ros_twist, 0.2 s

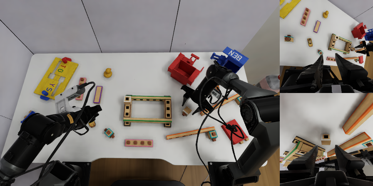R 279 -193 59, -31 30 -90, -72 -69 2, 55. L 194 208 242, 40 -23 -89, 32 -87 37, 38. Camera 12 8 854, 40 3 -92, 0 -100 -4

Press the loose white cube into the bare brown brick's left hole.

right_twist: {linear: {x: -0.006, y: 0.002, z: -0.017}, angular: {x: 0.11, y: 0.10, z: -0.01}}
right_gripper: {position: 0.055}
left_twist: {linear: {x: 0.000, y: 0.000, z: 0.000}, angular: {x: 0.00, y: 0.00, z: 0.00}}
left_gripper: {position: 0.038}
